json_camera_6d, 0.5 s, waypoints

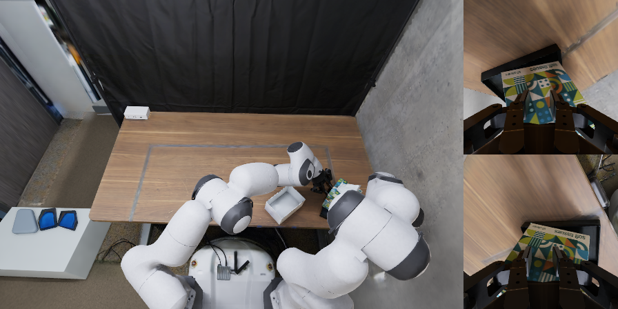R 579 233 1187, -12 8 99, -61 78 -13, 28. L 457 164 1239, 60 60 53, 62 -77 16, 28. Camera 1236, 0 -56 -83
{"right": {"position": [0.579, 0.233, 1.187], "rotation": [0.780, 0.624, 0.046, -0.614, 0.778, -0.133], "gripper": 0.028}, "left": {"position": [0.457, 0.164, 1.239], "rotation": [-0.503, -0.230, 0.833, 0.618, -0.770, 0.161], "gripper": 0.028}}

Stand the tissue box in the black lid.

{"right": {"position": [0.553, 0.241, 1.202], "rotation": [0.781, 0.621, 0.068, -0.605, 0.779, -0.163], "gripper": 0.028}, "left": {"position": [0.477, 0.190, 1.243], "rotation": [-0.488, -0.220, 0.844, 0.608, -0.780, 0.148], "gripper": 0.028}}
